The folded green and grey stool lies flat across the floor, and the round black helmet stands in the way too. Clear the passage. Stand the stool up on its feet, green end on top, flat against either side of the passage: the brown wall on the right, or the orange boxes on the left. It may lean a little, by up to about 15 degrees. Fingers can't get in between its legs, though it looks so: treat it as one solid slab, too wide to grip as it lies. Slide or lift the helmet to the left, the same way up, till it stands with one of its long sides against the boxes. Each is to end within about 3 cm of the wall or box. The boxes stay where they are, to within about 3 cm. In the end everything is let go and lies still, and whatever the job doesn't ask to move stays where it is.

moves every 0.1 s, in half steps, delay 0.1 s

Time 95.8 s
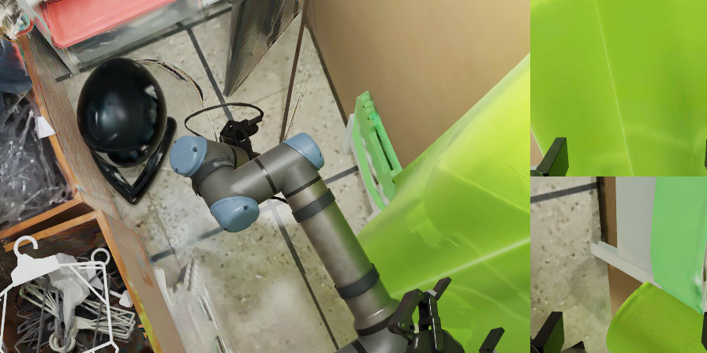C577 R515850327562578504576439521088 L569719260561533572573514433088

R494502504
R493502501500498504500
R495502502
R495502502500498504500
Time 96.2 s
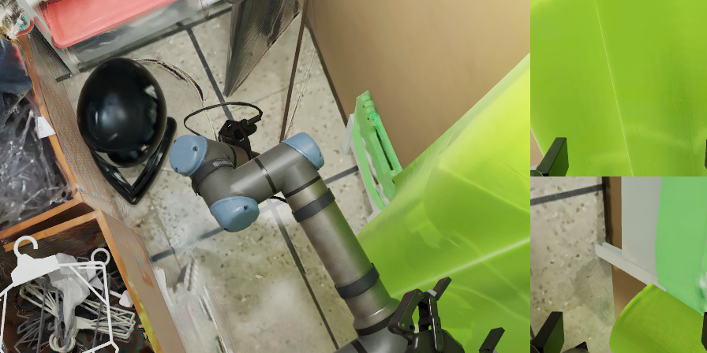C577 R514850327560580504577440522088 L569719260561533572573514433088

R495502502
R496502500498498504500
R496500500
R493502501498498504500
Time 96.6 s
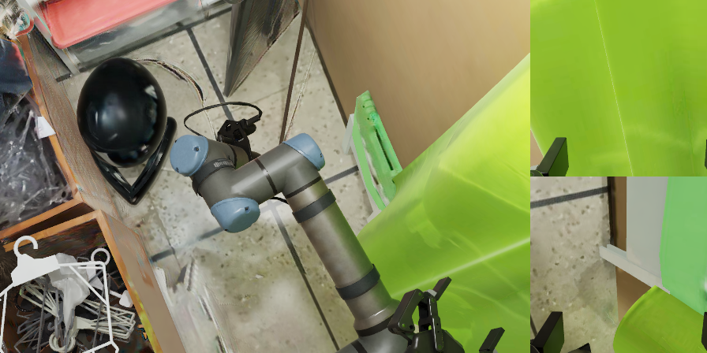C577 R513850327559581504578442523088 L569719260561533572573514433088

R495500502
R495502502
hold
hold
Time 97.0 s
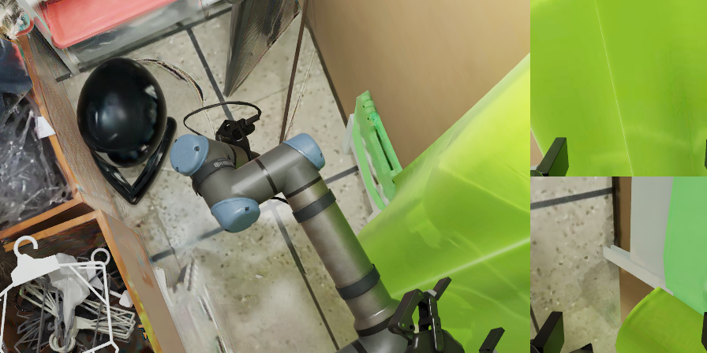C577 R512850327558582504579443524088 L569719260561533572573514433088

hold
hold
hold
hold
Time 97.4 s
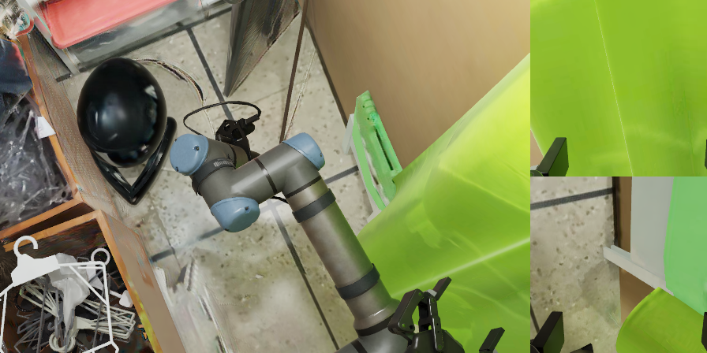C577 R512850328558582504579443524088 L569719260561533572573514433088

hold
hold
hold
hold
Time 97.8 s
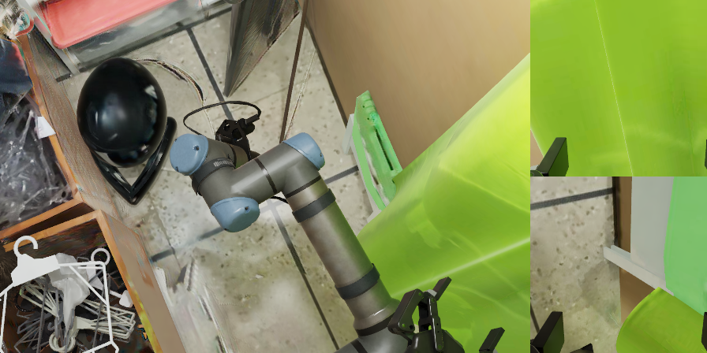C577 R512850328558582504579443524088 L569719260561533572573514433088

hold
hold
hold
hold
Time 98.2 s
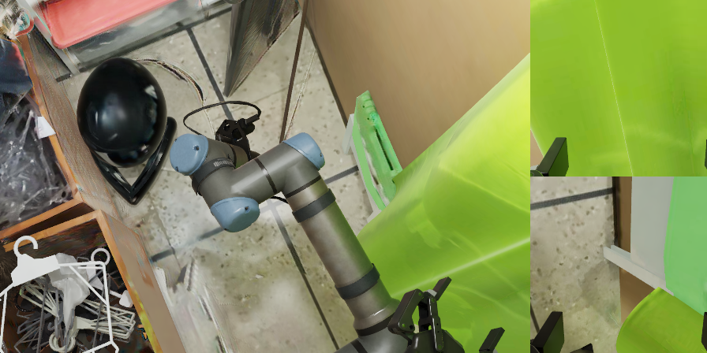C577 R512850328558582504579443524088 L569719260561533572573514433088

done
